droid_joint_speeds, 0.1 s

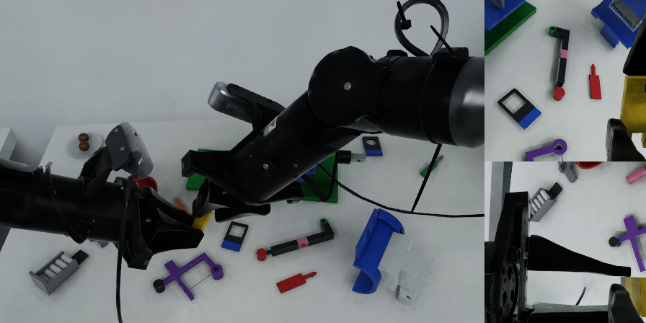R joints 45 102 -76 35 40 12, 272 75 179, 10 63 -77, 19 -78 -60, 23. L joints -3 87 -40 -73 56 106, 261 105 154, 19 -78 -59, -90 -39 22, 21. Camera -12 20 547, 69 4 -72, 0 -100 -5

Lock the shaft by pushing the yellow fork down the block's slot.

[0.00, -0.01, 0.02, 0.02, 0.00, -0.01, 1.00, 0.00, 0.00, 0.00, 0.00, 0.00, 0.00, 0.90]
